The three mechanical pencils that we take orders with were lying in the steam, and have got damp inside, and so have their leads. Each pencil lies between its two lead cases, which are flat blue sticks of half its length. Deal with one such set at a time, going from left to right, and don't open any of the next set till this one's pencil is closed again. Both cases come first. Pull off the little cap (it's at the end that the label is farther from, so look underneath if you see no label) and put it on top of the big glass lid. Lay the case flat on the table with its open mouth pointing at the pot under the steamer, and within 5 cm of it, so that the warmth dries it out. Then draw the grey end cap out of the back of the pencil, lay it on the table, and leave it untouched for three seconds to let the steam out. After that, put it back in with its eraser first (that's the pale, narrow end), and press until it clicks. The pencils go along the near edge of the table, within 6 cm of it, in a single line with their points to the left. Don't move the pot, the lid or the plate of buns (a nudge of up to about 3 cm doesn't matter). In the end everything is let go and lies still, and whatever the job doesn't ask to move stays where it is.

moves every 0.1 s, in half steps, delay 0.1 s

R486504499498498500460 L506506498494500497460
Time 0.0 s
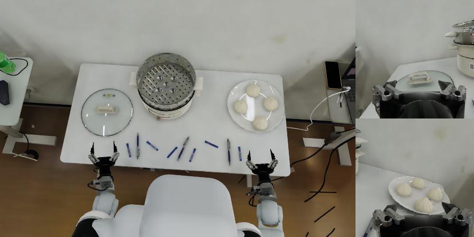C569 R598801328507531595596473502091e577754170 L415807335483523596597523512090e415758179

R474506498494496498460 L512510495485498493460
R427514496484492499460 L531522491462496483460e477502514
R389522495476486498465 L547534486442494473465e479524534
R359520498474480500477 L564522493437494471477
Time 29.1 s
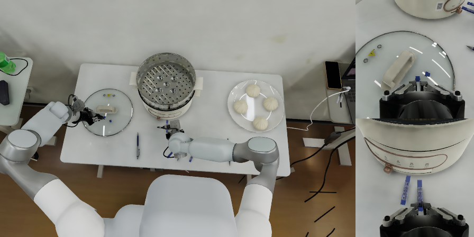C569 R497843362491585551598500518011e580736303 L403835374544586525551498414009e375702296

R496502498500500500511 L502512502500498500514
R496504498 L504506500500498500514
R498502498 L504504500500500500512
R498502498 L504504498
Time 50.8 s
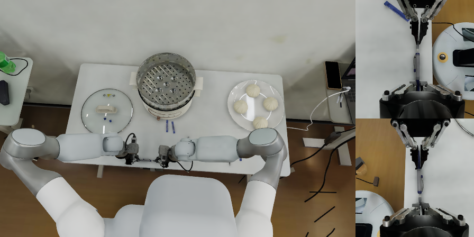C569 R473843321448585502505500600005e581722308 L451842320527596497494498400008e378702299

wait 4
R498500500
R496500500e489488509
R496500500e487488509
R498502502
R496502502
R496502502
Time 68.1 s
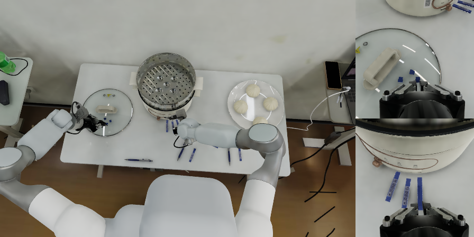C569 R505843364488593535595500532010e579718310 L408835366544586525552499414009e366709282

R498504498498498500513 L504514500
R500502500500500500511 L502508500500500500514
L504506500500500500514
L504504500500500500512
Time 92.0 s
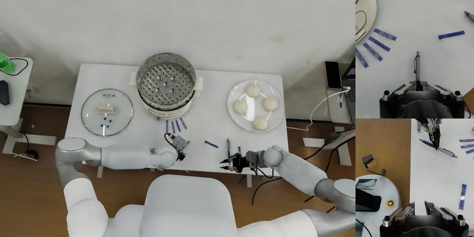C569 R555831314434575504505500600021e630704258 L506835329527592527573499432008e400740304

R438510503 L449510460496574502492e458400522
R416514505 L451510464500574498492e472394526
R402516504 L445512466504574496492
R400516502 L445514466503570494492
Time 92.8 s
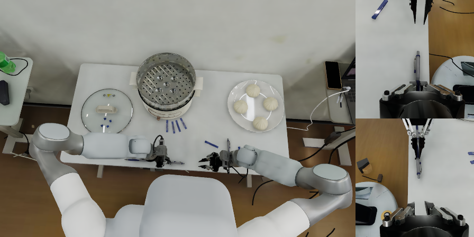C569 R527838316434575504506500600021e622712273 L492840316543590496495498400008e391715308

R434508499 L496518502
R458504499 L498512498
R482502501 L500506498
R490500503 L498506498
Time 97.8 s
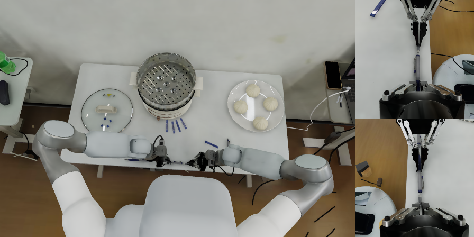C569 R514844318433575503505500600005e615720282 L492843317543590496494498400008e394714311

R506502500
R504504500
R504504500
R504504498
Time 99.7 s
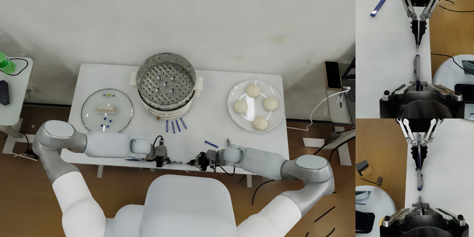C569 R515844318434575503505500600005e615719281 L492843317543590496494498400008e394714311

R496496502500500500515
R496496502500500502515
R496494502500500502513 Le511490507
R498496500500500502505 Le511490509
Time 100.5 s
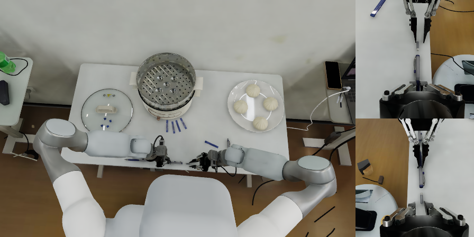C569 R517843317434575502505501600018e616718280 L492843317543590496494498400008e396713312

R499482508
R495486506
R491488507
R491490507
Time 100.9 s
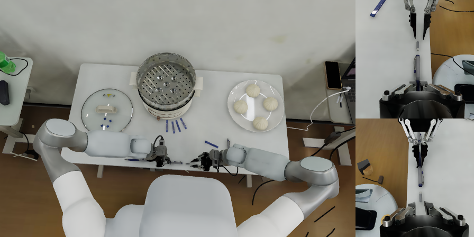C569 R519842317434576502505501600019e617717279 L492843317543590496494498400008e396713312

R491490507
R491490507
R491490507
R494494504
R496496502
hold
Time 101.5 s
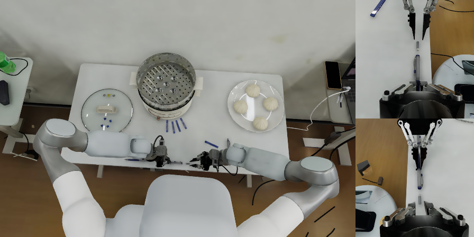C569 R518841317434575503505501600019e617717279 L492843317543590496494498400008e396713312

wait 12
R498504500
R496508500
R494514498
R492520499
R494518498
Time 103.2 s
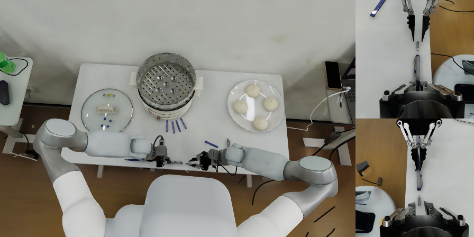C569 R516842318433575503505500600019e617718280 L492843317543590496494498400008e396713312

R496516498
R500510498
R500506498
R502504498500500498481
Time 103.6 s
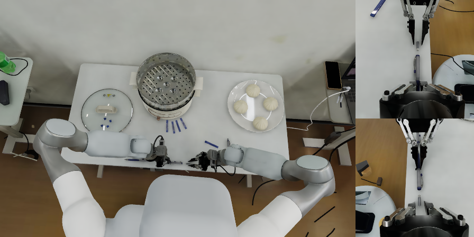C569 R516844318433575503505500600019e616719281 L492843317543590496494498400008e396713312

R502504498500500498481
R500504498500500500488
hold
R502504498
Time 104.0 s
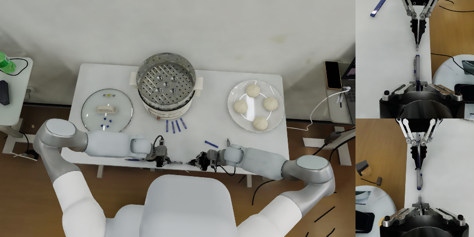C569 R516844318434575503505500600005e616719281 L492843317543590496494498400008e396713312

R502502500500500500495
hold
R502498500500500498495
R500494500
R498488500499500490495
R494484500499500482495
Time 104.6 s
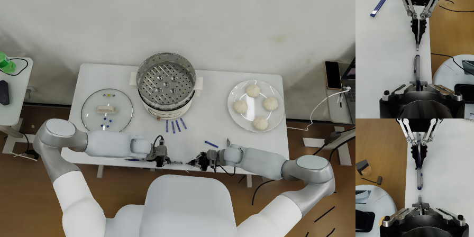C569 R516844318435576503505500600005e615718282 L492843317543590496494498400008e396713312

R488482501498498480495
R482484499501498482496
R482490501501498490495
R482494499500498496495
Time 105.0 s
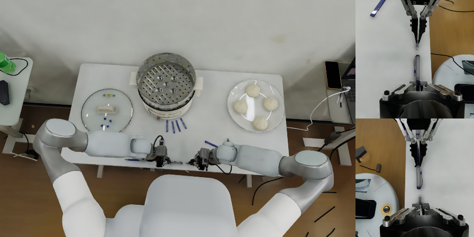C569 R516842318447584503506501600005e613716285 L492843317543590496494498400008e396713312

R488500501
R488500503
R494500500
hold
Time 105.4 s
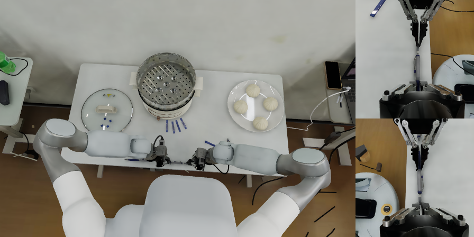C569 R514842318448585502505501600005e612716287 L492843317543590496494498400008e396713312

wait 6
R500500500
R500502500
R498502500
hold
R496500500
R496500500
R494500500
R496500500
R496500500
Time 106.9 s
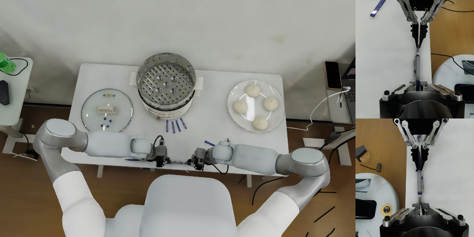C569 R513843318448585502505501600005e611716287 L492843317543590496494498400008e396713312

R496500500
R494500500
R496502500
R496502500
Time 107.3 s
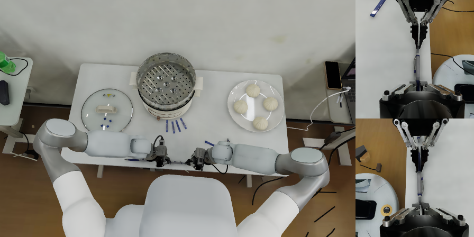C569 R512843318448585502505501600005e611717287 L492843317543590496494498400008e396713312

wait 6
R500504500
R500504500
hold
R500502500
R498502500
hold
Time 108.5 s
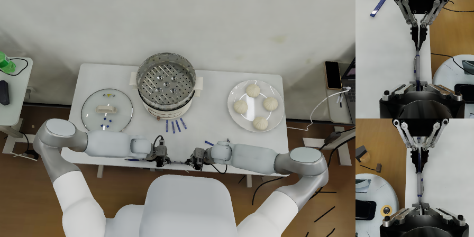C569 R511843318447585502505501600005e611717288 L492843317543590496494498400008e396713312

R498502500
R498502500
hold
R498502500500500502495
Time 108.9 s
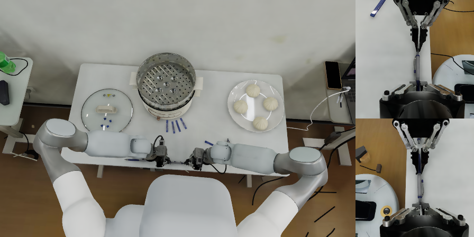C569 R511843318447585502505501600005e610717288 L492843317543590496494498400008e396713312

R498502500500500504495
R498502500501500512495
R498502500501500518495
R498502498502500520495
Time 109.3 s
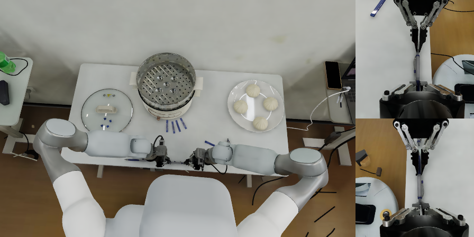C569 R510843318441581503505500600005e611719287 L492843317543590496494498400008e396713312

R498502498501500518495
R498502498499502512495
R496502498
R496500500
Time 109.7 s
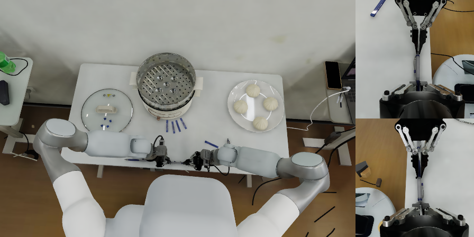C569 R509844318434575503505500600005e613720284 L492843317543590496494498400008e396713312

R494500498
R492500499
R494500498
R496500498
R500500498
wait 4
R498498498 L500498500
R498496498 L500496500
R498496498
R500496498 L500496500
R500496498500498500518 L502496498500500500515
R498498498500498500518 L502498500500500500515
R498494500500500500515 L502494502500500498513
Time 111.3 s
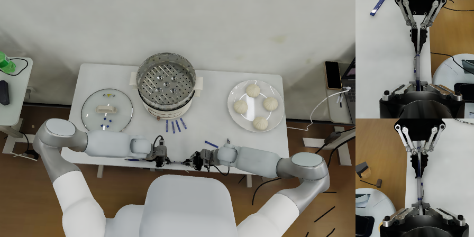C569 R509843318434575503505500600012e613721284 L491843317542590496494498400013e396712312

R500492500 L504490502
R502476502 L502474504e498478502
R506462503 L504458506e496468502
R540462517500508498505 L507444542502502496505
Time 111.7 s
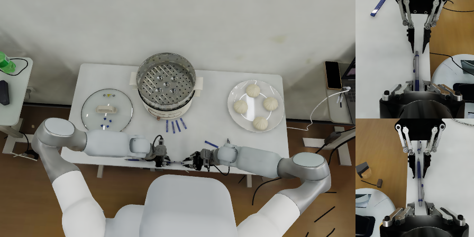C569 R509840318434575503505501600021e615718282 L491839317543590495494498400022e395709312

R573468528498514494505 L508442572501502492505
R614484543497522488500 L511442613503498488500
R634492549497526486500e547480432 L509448630503498488500
R649500552497530486500e544488426 L506464600503498492500e500500500
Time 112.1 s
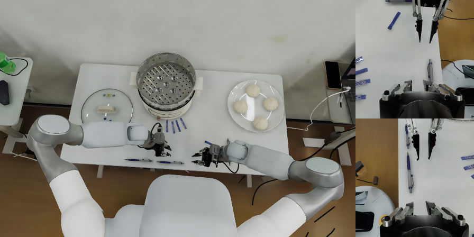C569 R523836323439579507515502599026e620713276 L492830330548588494493497400026e394704312

R651502554499532486500 L507478562e498508498
R644502546499530488500 L506492520
R636498547499528490500 L503498508
R597498536499522492500
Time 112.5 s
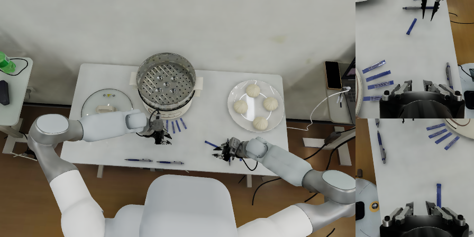C569 R551836332448584517534502594026e626710265 L493826341550587495493498400026e395704312

R560498523500514494500e510504475
R523498510e505508486
R512502503
R504504498
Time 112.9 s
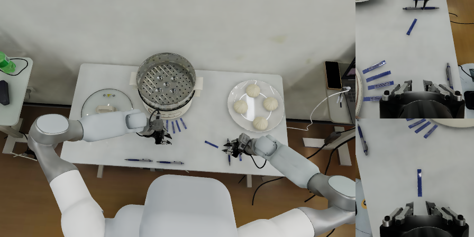C569 R561836336452585521542500591026e628710261 L493826341550587495493498400026e395704312

hold
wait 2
R490506505
R481512512
R462524521
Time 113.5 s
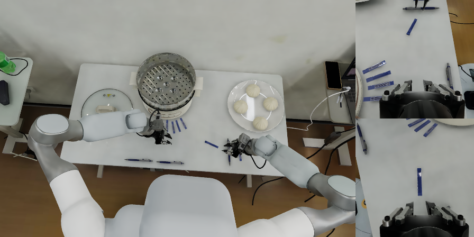C569 R561837337453585521542501591026e628711262 L493826341550586495493498400026e395704312

R452532526
R455532518
R469530511
R486520505
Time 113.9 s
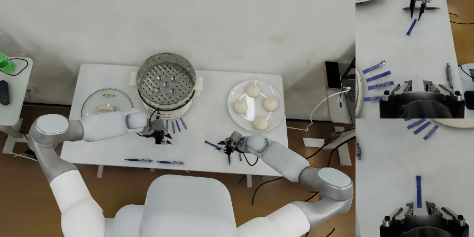C569 R553843341453586521542501591026e624715269 L493826341550586495493498400026e395704312

R494510502
R498504502502498500474
R498502502502498500474
R498502500500500500483
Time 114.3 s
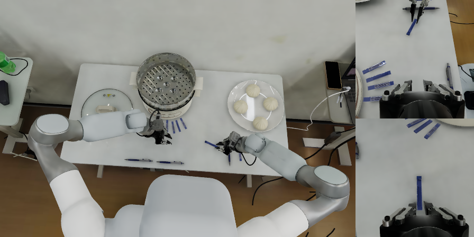C569 R553844341452585521541500591013e623716270 L493826341550586495493498400026e395704312

R498502500500500500490
R498488500500500500490
R500476500500500500490
R488454501500496500490
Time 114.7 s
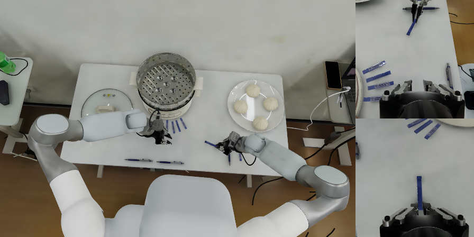C569 R552843341453585521541501591010e623716270 L493826341550586495493498400026e395704312

R478442502500492500490 L502500500
R430448504502476500490e491500517 L510504499
R394464503502464500490e472516546 L518508499
R363476499500456504490 L524510498
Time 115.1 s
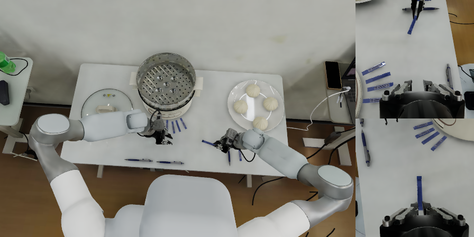C569 R545835341452586516531500595010e623714272 L494827341550586495493498400026e396705313

R361486495500454504490 L524510500
R402490502502468502490 L520508500
R438492501500482502490 L512508501
R476496500500492500490e489510509 L504504502
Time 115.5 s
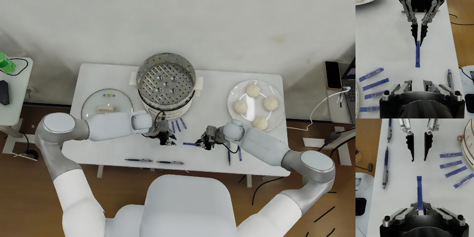C569 R523832340448585503507501600010e614717284 L499828340550586495493498400026e399707314

R492498503e498510500
hold
hold
hold
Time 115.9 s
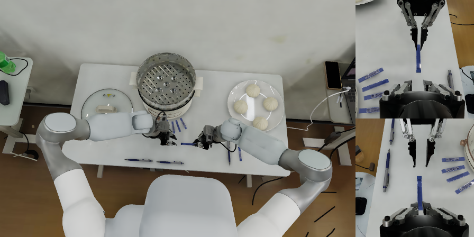C569 R521832340448585502505500600010e613718285 L499829340550586495493498400026e399707315

hold
L504502500
L506504500
L518508495
L525512492500498498500
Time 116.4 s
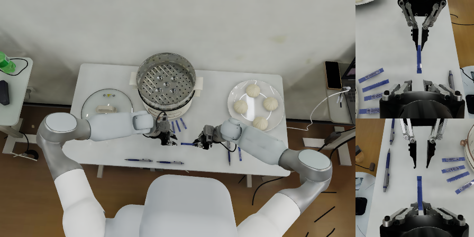C569 R521832340448585502504500600010e613718285 L500829341550586495493499400026e400708315

L529514490
L523516490498498500500
L516508495
L508502497
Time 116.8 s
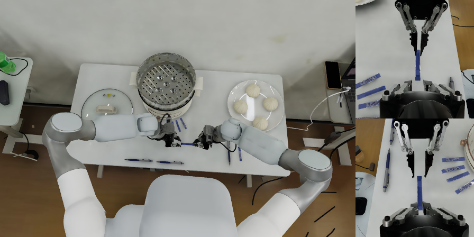C569 R521832340448585502505500600010e613718285 L505831339551586496495498400026e403710316

L502502500500500500473
L502502500500500500473
L500502500500500500483
L500500500500500500491
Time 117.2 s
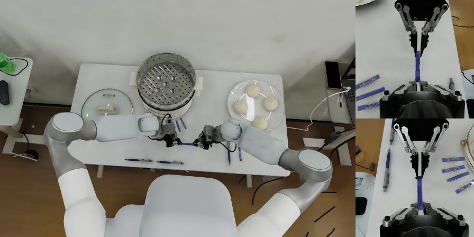C569 R522832340448585502505500600010e613718284 L506832339551586496495498400009e403710316

R504500500 L496500498500500500491
R510500499 L492500499500500500491
R516500499 L484500501
R518500501 L480502502
R514500501 L482500501
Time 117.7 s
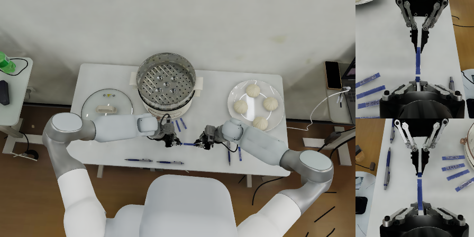C569 R523832340448585502504501600010e614717284 L504832339551586496495498400009e402710316

R512500503 L488498499
R508498503 L492496501
R504498502 L496498500
hold
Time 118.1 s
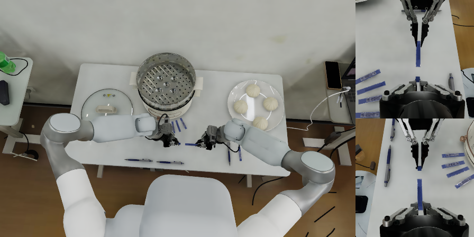C569 R525832340448585502505501600010e615717283 L502832339551586496495498400009e401710315

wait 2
R499500510500508498490 L486498505500498500491
R497502518500514498490 L477498508500496500491
R488508547500538496490 L436500523500486502491
R480516570498560494490 L405500536500480502491
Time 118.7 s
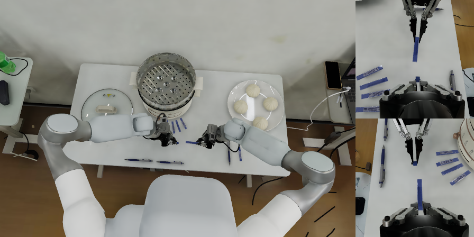C569 R526832344450586507515500599010e614718283 L498832341551586497498498400009e398709313

R470518579498570498490 L378502548500474504491
R467520583500574500490 L374500551500474502491e425502444
R470524577502568504490 L372500551500474502491e427506438
R464526569505562510490 L370502553500472502491
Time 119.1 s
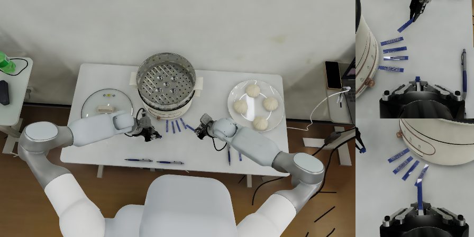C569 R524835362463587531562499578010e610728284 L475832350549587506514498401009e385707304

R472532544503540508490e461536519 L372502549500472500491
R472534522500518506490e466508531 L370502551500472500491
R486526519 L366504553500472500491
R488520519 L368502553500474498491e464514453
